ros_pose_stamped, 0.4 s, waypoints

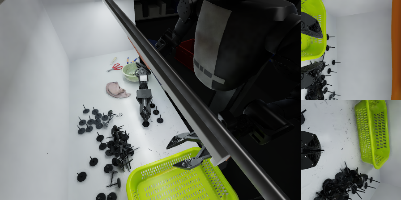R 360 -42 60, 29 77 -57, 94 -35 0, 3. L 382 228 207, 95 -16 -27, -17 -99 -1, 56. Camera 531 371 700, -29 -61 -74, -90 43 0
right_pose: {position: {x: 0.3596, y: -0.0416, z: 0.0601}, orientation: {x: -0.728, y: -0.504, z: -0.383, w: 0.265}}
right_gripper: {position: 0.0028}
left_pose: {position: {x: 0.3824, y: 0.2282, z: 0.2072}, orientation: {x: 0.794, y: -0.068, z: 0.603, w: 0.047}}
left_gripper: {position: 0.0560}

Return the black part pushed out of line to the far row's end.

right_pose: {position: {x: 0.3480, y: -0.0382, z: 0.0601}, orientation: {x: -0.723, y: -0.516, z: -0.374, w: 0.266}}
right_gripper: {position: 0.0000}
left_pose: {position: {x: 0.3820, y: 0.2275, z: 0.2071}, orientation: {x: 0.795, y: -0.069, z: 0.601, w: 0.049}}
left_gripper: {position: 0.0558}
